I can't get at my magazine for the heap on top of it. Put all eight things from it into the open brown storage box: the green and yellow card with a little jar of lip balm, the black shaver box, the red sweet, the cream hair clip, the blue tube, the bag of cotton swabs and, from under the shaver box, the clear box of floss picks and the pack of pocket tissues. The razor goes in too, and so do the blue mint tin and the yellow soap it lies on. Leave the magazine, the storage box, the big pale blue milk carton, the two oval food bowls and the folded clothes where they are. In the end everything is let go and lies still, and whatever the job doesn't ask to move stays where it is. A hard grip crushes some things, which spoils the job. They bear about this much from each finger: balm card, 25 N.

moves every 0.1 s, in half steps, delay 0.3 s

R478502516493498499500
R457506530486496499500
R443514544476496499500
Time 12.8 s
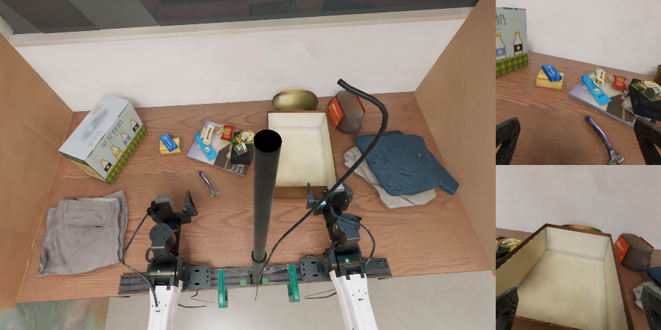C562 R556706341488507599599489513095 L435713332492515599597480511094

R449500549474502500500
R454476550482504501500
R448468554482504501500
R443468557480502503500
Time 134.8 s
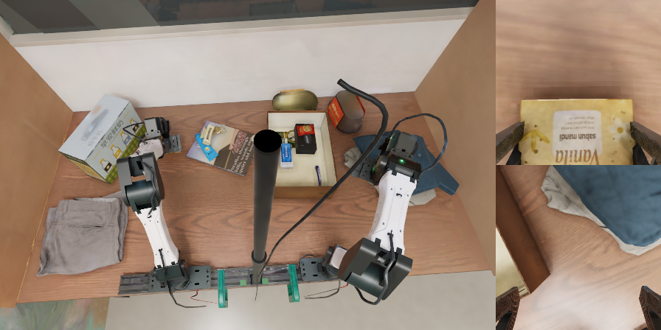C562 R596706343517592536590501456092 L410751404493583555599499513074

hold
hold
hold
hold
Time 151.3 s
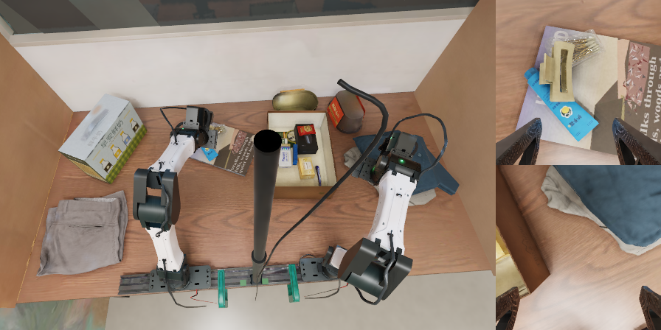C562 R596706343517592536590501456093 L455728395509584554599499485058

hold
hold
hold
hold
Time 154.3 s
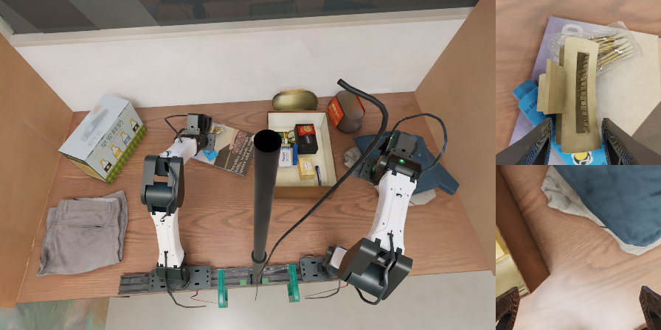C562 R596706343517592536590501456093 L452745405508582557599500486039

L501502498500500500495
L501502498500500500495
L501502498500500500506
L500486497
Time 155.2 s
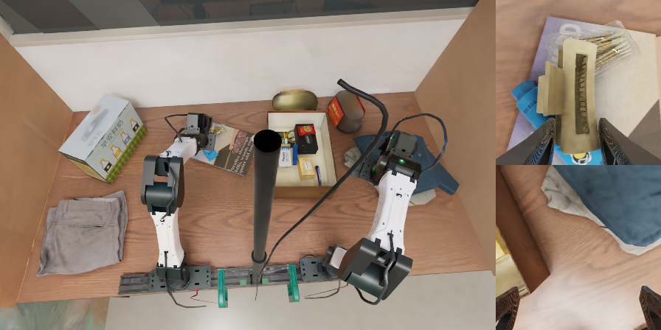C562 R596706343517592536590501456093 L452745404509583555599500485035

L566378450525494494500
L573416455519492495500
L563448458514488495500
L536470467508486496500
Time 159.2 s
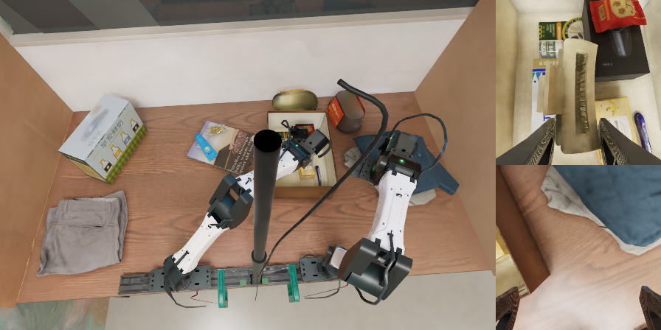C562 R596706343517592536590501456093 L539731380505582558600497495035

L481528515502494504500
L480532510499494507500
L479536507499494507500
L479536507499494507500
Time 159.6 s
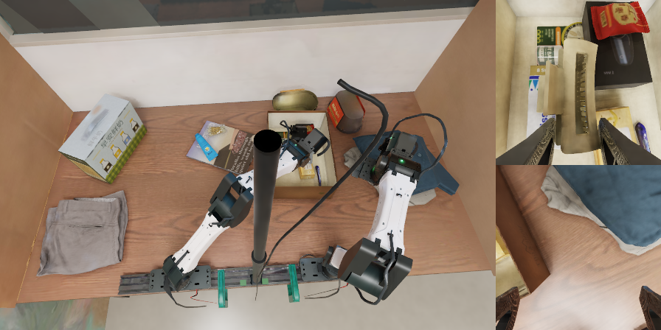C562 R596706343517592536590501456093 L540732383506580560600495496035

L480532510499494507500
L477534510499494507500
L479528511499494507500
L478520508501496506500
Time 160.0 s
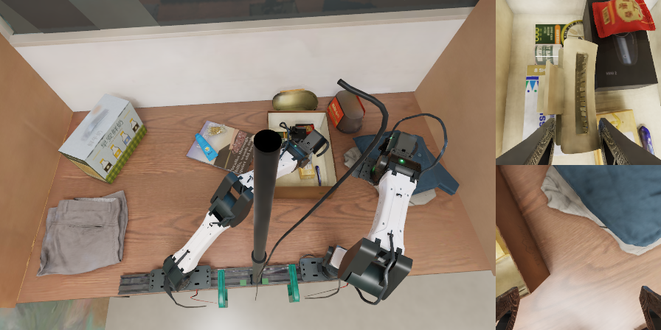C562 R596706343517592536590501456093 L540735384506580559600495497035

L479516507501496506500
L481514505501496506500
L481510505501496506500
L481510505501496506500
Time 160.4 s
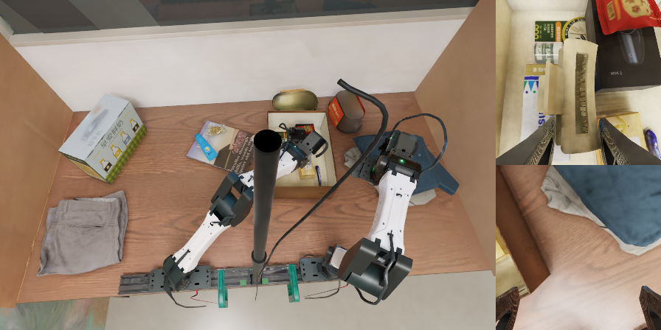C562 R596706343517592536590501456093 L540738384506580559600495497035

L482508504501496506500
L488502503
L493498502
L496496502
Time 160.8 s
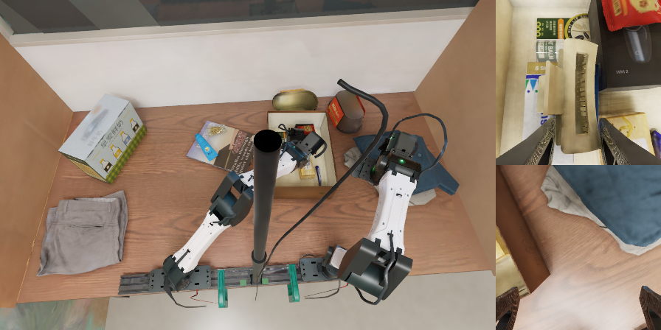C562 R596706343517592536590501456093 L538739384505581559600496498035

hold
hold
hold
L501498498500500500514
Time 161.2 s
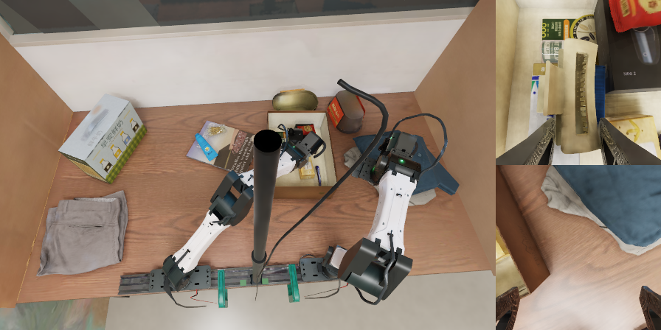C562 R596706343517592536590501456093 L537739385503580559600497499035

L501498498500500500514
L501498498498500499508
hold
hold
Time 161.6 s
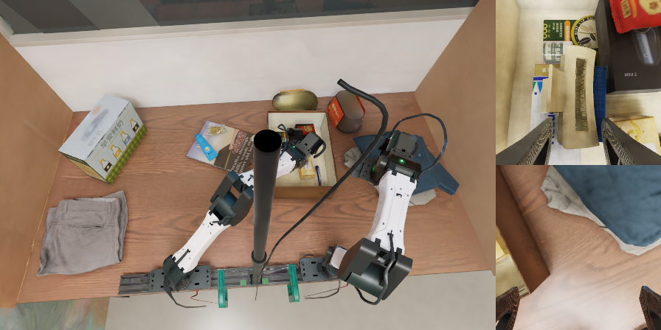C562 R596706343517592536590501456093 L537739385502580560600498499040

hold
hold
hold
L503498500
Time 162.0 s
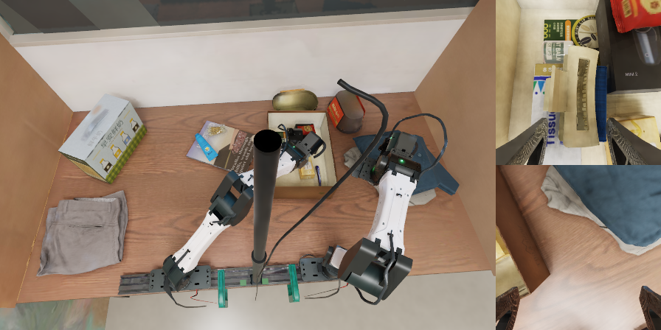C562 R596706343517592536590501456093 L537739385502580560600498499048

L504496501
L504498501
L504496501
L503496502
L503496502
L502496501
hold
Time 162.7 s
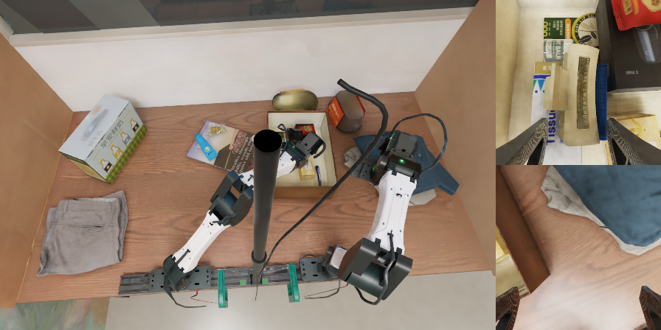C562 R596706343517592536590501456093 L537740385502581559600498499048

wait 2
L502476491
L502452481
L504412472504494495500
L507374468509490489500
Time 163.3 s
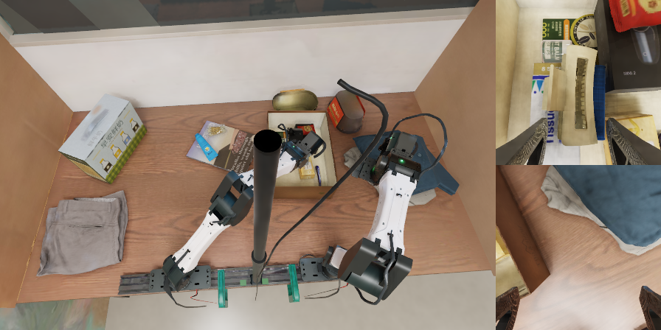C562 R596706343517592536590501456093 L537739385502581559600498499048

L486346472516484482500
L471330475523482477500
L440366486520480480500
L420418496513480487500
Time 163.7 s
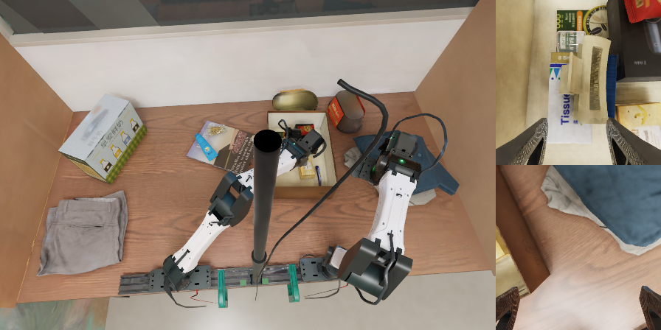C562 R596706343517592536590501456093 L534736381498584554600502502048

L414466504508482493500
L402496515504482498500
L404502517504482498500
L408496515502484497500
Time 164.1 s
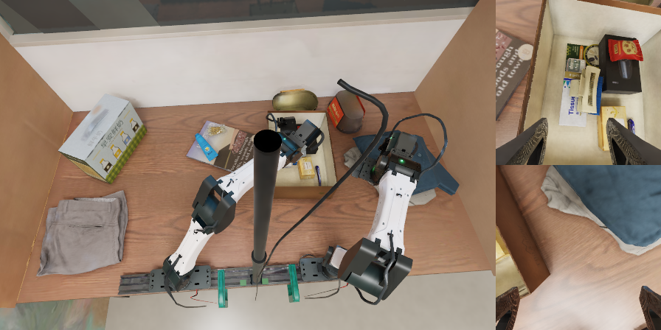C562 R596706343517592536590501456093 L528712379504578563599488509048

L411492514502484497500
L413494514501486496500
L415498512500486497500
L415502512497488498500
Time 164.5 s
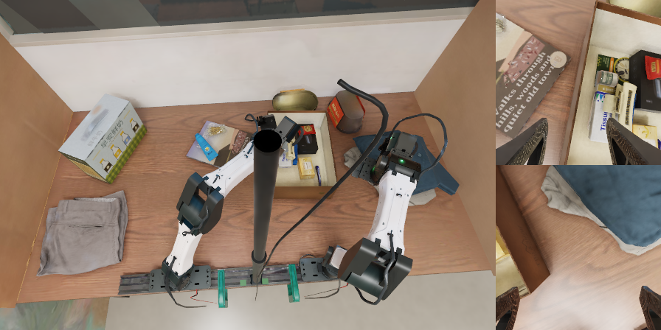C562 R596706343517592536590501456093 L512715383498577563597487520048

L416502514496488499500
L417502512496488499500
L419502510493490499500
L417502509490490500500
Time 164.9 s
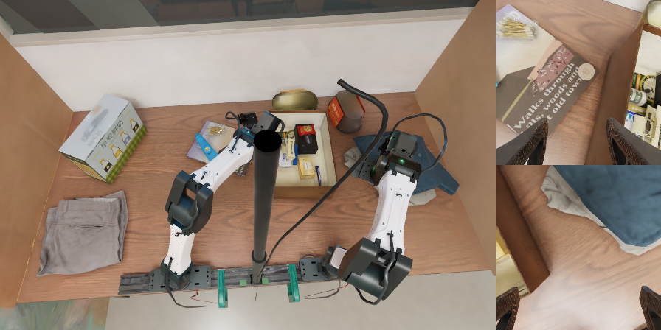C562 R596706343517592536590501456093 L497716387492579561594486530048

L417502509489490501500
L419502510488492503507
L422502516486492502507
L427504522487492500500
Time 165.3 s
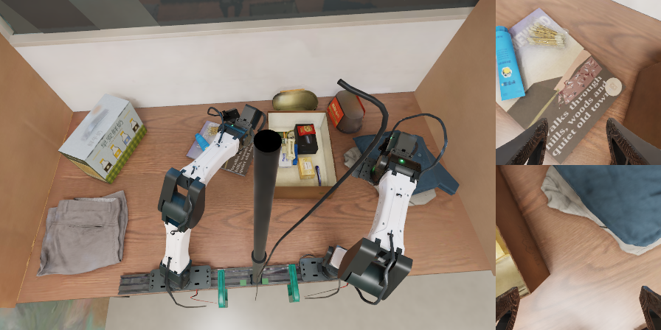C562 R596706343517592536590501456093 L483718391487582556591487540048

L431520527484492501500
L432540523480494503500
L433548521478494503500
L441556520479494501500
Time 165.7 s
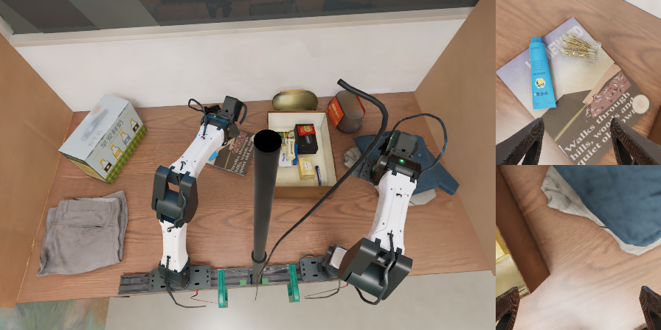C562 R596706343517592536590501456093 L468717393482585549587490548054

L453558522482494501500
L464560517483496499500
L473550512486498499500
L484544508490500500500
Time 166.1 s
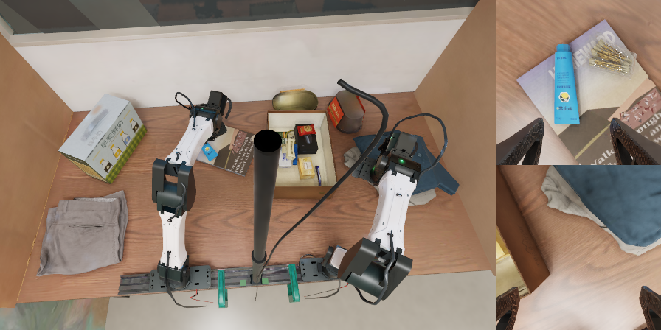C562 R596706343517592536590501456093 L456724397478590538583497555054

L494538508494500501500
L499538507
L499536507497500500500
L498532506
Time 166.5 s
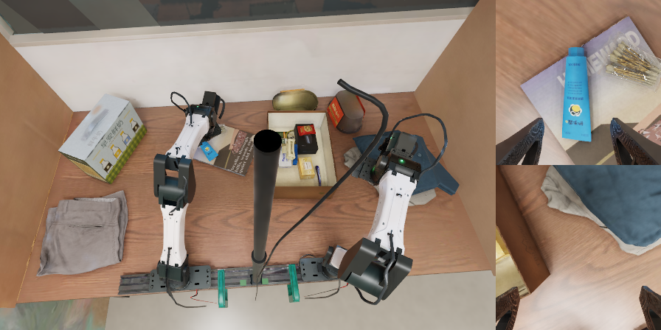C562 R596706343517592536590501456093 L450731399477592531581500559054

L498532503
L496534502497498500500
L496540499
L497542498494498501500
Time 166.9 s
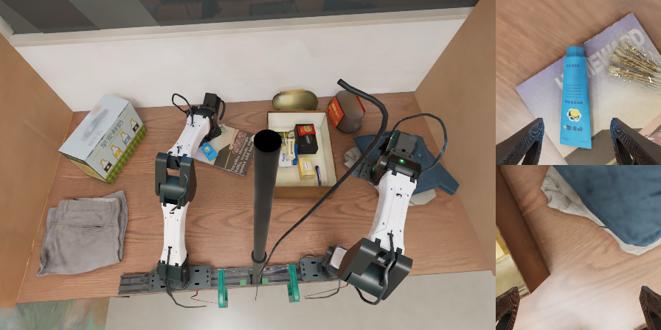C562 R596706343517592536590501456093 L450734400477592531581500559054

L496538495494498501500
L498532493494498501500
L498528493
L496526492
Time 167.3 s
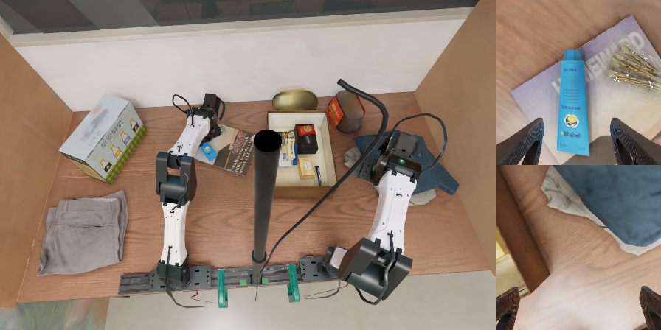C562 R596706343517592536590501456093 L450736401477592531581500559054

L496526492
L496528492
L497526490
L499520492
L500508497
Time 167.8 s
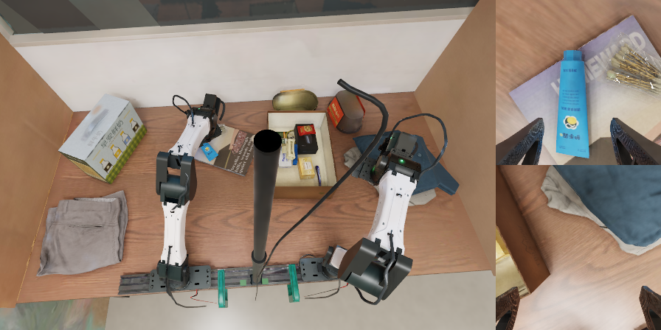C562 R596706343517592536590501456093 L450737401477592531580500559054

hold
hold
hold
L493520502
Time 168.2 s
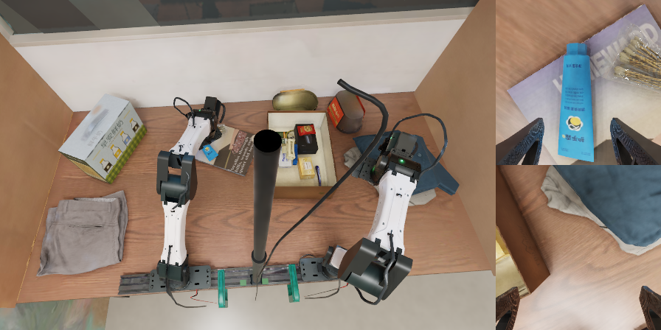C562 R596706343517592536590501456093 L450740400477593529580502560054

L489536501501502498500
L484544495
L486542495494502501500
L492532501496504499500
L496526505497506500500
L496522505497506500500
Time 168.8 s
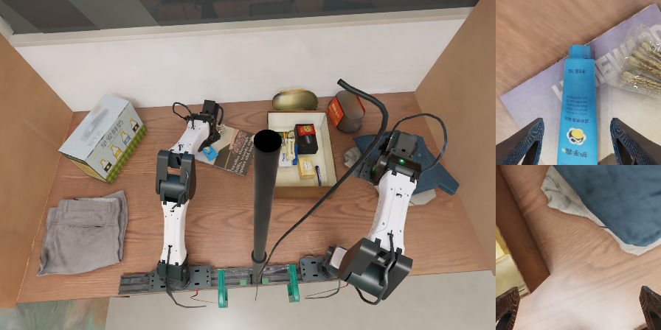C562 R596706343517592536590501456093 L448745401477593530579500561054

L496518505497506500500
L497518508
L500512510
L502504514
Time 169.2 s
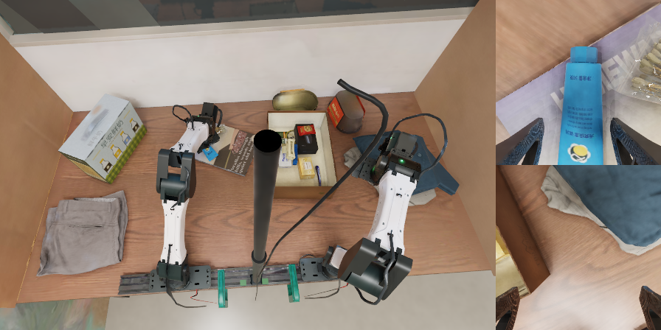C562 R596706343517592536590501456093 L447749402477593529579500561054

L504494521
L504490521503504500495
L503492515503504500495
L503492510502504501493
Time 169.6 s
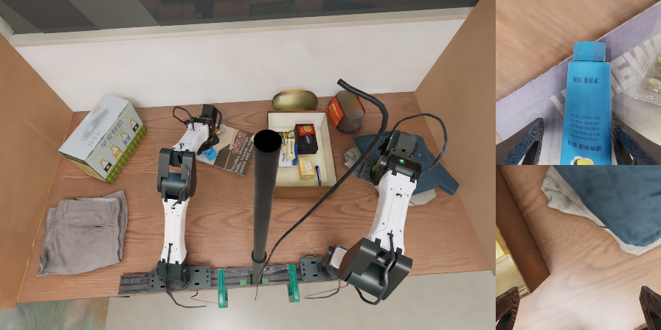C562 R596706343517592536590501456093 L446753402477593527579502561054

L504492508502504501493
L504492508500504500493
L504492508500504500493
L502492507500504500493
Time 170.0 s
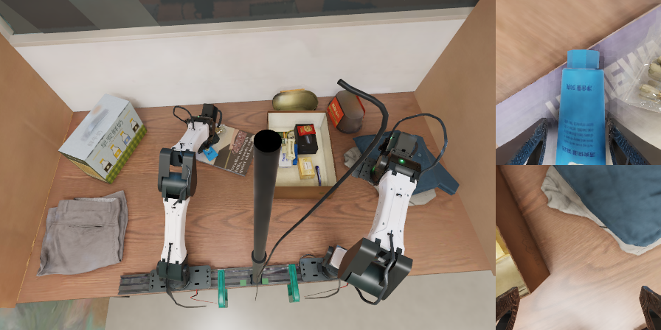C562 R596706343517592536590501456093 L446753403477593528579501561047

L502492504503504500493
L502494501503502500493
L502494501500502500494
L502494501500502500495
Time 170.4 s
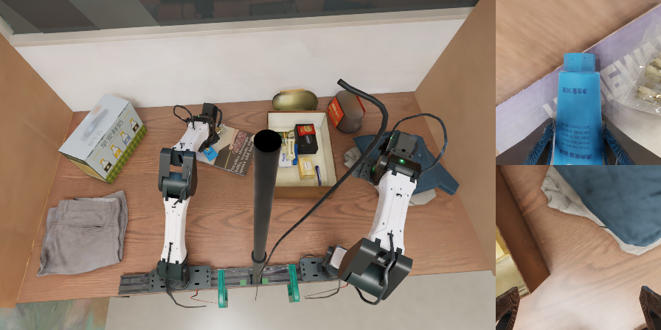C562 R596706343517592536590501456093 L446752404477593528580501560037

L500494503503500500495
L500494503503500500506
L502494501
L502494501
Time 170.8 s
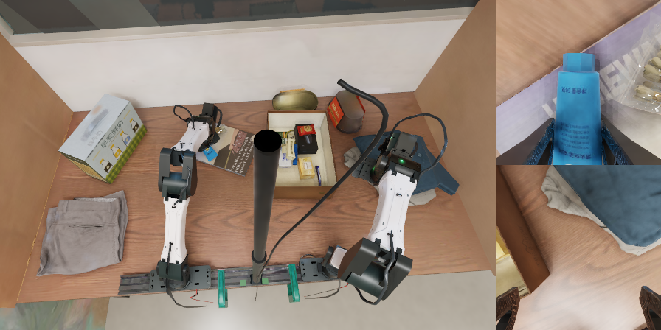C562 R596706343517592536590501456093 L446752404477593528581502559036

L502494501
L502494501
L500496500
L498496499
L500496497
L500496497
L500496497
